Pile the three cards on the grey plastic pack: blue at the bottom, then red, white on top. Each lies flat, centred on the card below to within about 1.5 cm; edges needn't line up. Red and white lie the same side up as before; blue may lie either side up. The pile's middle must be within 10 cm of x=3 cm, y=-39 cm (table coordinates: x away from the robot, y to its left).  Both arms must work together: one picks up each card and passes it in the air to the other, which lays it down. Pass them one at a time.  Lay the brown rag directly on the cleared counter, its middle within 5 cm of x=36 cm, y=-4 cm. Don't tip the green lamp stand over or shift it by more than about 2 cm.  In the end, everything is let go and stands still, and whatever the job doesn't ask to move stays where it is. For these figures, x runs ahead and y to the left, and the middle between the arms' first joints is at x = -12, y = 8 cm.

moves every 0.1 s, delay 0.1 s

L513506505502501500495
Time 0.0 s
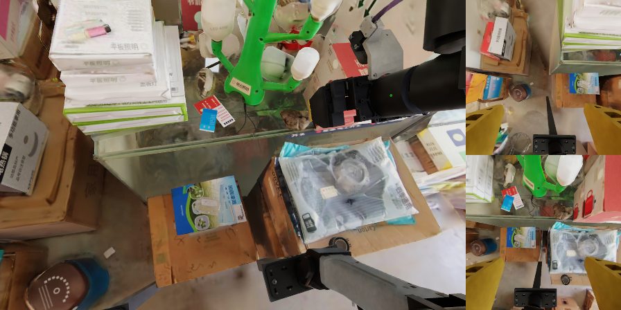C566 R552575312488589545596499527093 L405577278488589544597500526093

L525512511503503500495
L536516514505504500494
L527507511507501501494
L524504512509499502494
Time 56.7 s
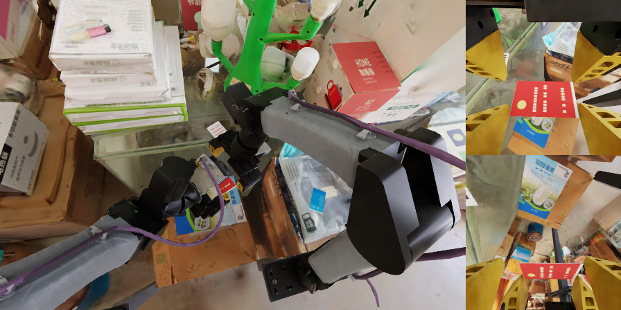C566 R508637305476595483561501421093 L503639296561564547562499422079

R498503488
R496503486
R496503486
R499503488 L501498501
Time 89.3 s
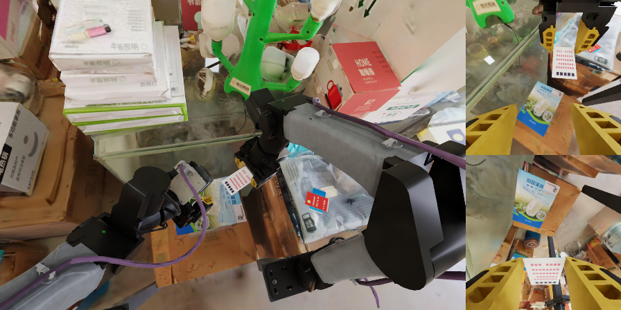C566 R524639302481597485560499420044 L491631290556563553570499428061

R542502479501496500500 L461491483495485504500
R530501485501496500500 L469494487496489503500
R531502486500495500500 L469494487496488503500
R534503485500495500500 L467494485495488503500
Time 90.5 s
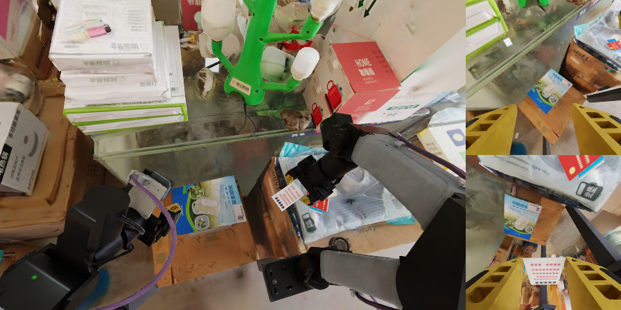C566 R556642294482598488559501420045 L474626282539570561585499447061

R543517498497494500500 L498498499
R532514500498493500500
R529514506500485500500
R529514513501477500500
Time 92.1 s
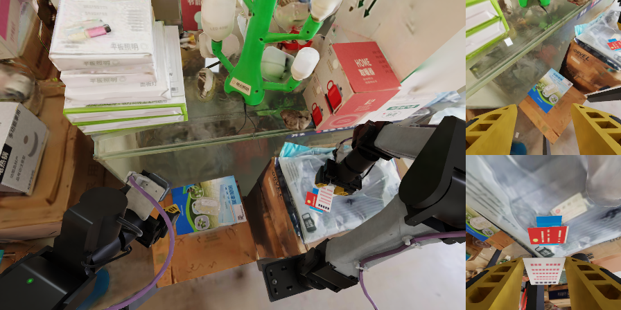C566 R588660300493598480594500467045 L473626282538569561585499447061

R506517501
R505517499
R504518496498498501500
R504518495497498501500
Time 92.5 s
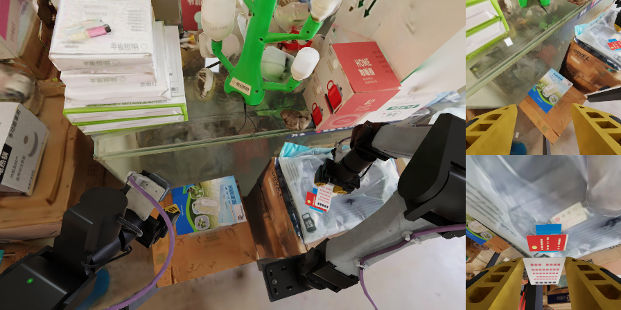C566 R589663302494598482595499468045 L473626282538569561585499447061

R503515494497498501500
R503513494497498501500
R503510494497498501500
R503510494497498501500
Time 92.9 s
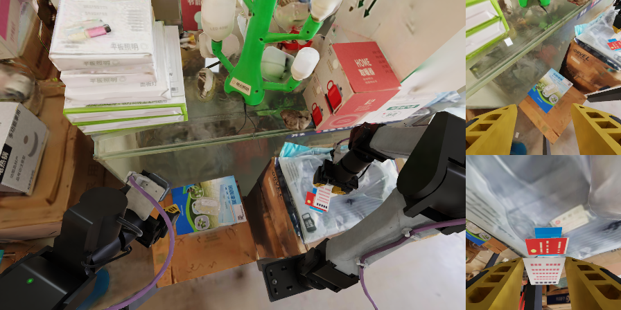C566 R589664302495598482595499469045 L473626282538569561585499447061

R502510494497498502500
R502510494497499502500
R502507495
R502503498
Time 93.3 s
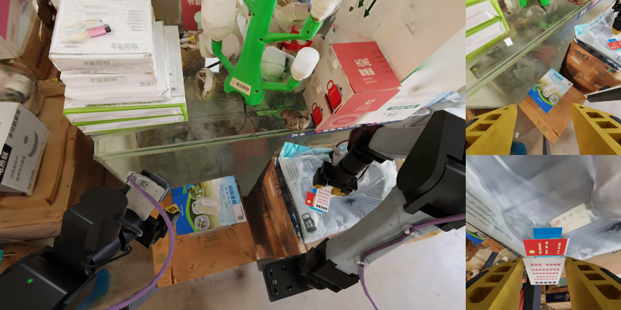C566 R589666300493598479595500469045 L473626282538569561585499447061

hold
hold
hold
R500507501
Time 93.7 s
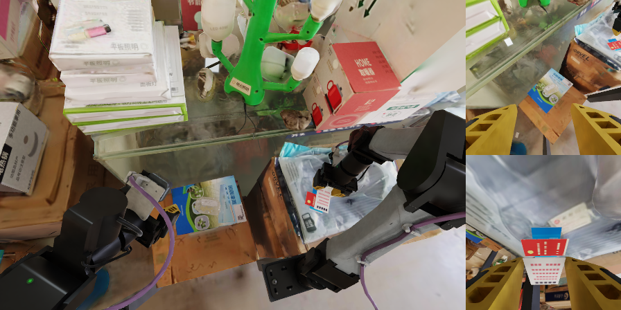C566 R589666300493597479595500470045 L473626282538569561585499447061

R501515501
R500520501
R500521501
R500518500
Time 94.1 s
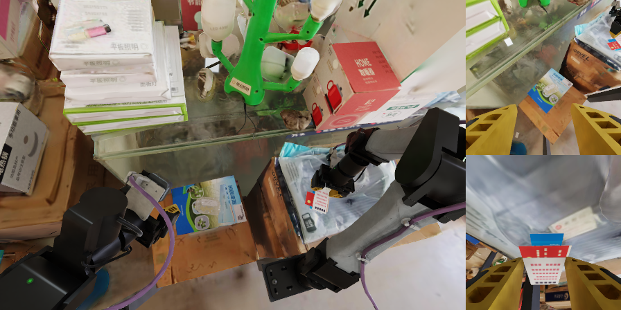C566 R590672300493597478595500470045 L473626282538569561585499447061

R500515500
R500509500
R500505500
R499502499
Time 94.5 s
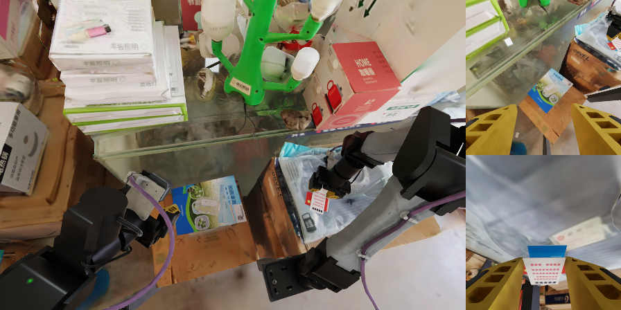C566 R590675301494598479595500470045 L473626282538569561585499447061

R499501498
R499501497
R498501497
R498501497499500500516
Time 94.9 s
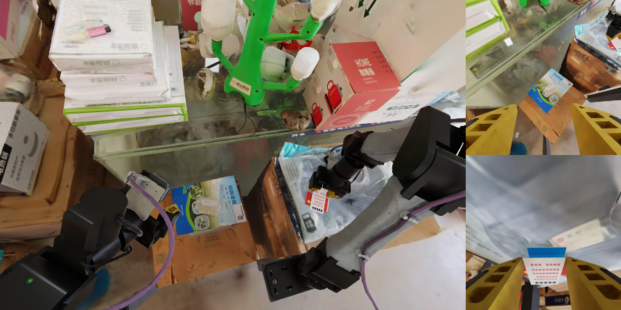C566 R590675301494598479595500470045 L473626282538569561585499447061

R499501497500500500516
R499500499500500500510
hold
hold
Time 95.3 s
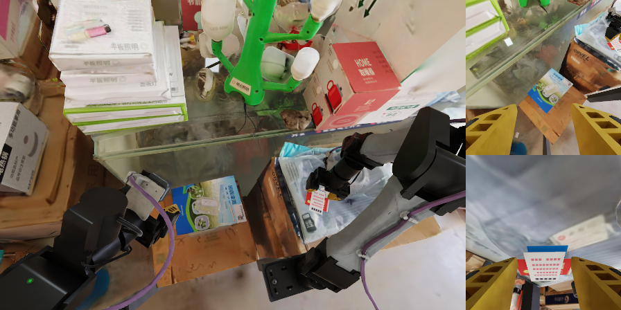C566 R589676300493597479595500470060 L473626282538569561585499447061

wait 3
R500493501
R500488501
R500479501
R500470501
R501460502
R501456502
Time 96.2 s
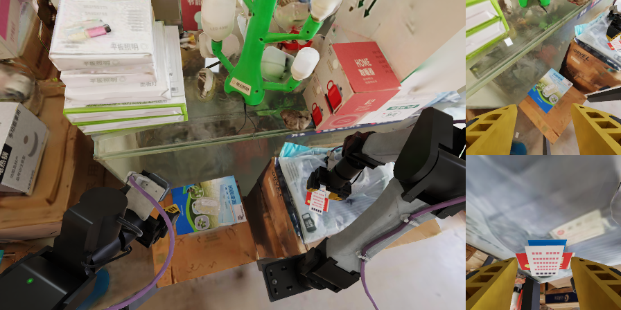C566 R589671300494598479595500470060 L473626282538569561585499447061

R501466502
R500477501
R500486499
R500488500
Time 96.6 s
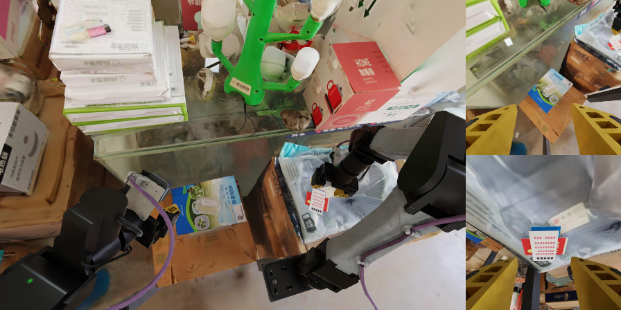C566 R589665300493597479595500470060 L473626282538569561585499447061

R501489502
R501489503
R502490504
R502492504
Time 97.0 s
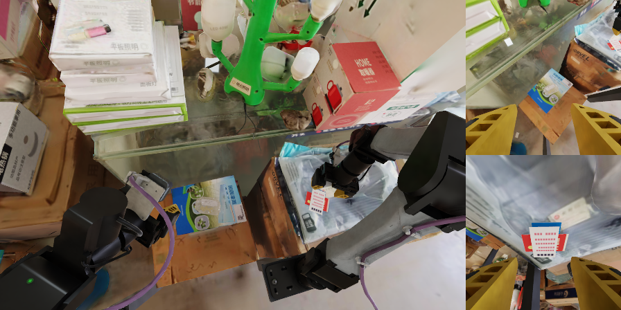C566 R589664300493597478595500470060 L473626282538569561585499447061

R501496502
hold
hold
hold
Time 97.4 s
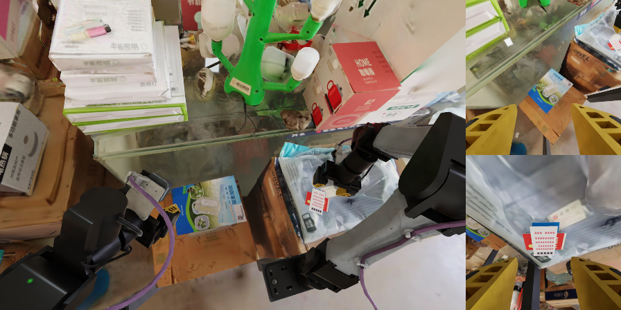C566 R590662300494598479595500470060 L473626282538569561585499447061

hold
R497495505508498498512
R493490510515496497512
R490486514522494496507
